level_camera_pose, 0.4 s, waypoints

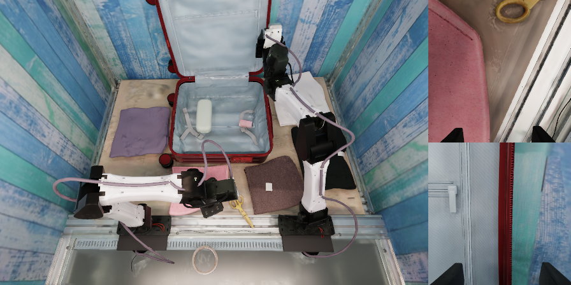R 193 571 804, 2 -17 99, 100 -9 -4, 44. L -21 813 226, 17 97 16, 38 9 -92, 39. Camera 947, -2 87 50, 100 2 0
R548643451502483599600491496044 L495703307517597516538509408039

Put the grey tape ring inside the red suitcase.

R548639451500478598600492498044 L492707290513599507520504402038
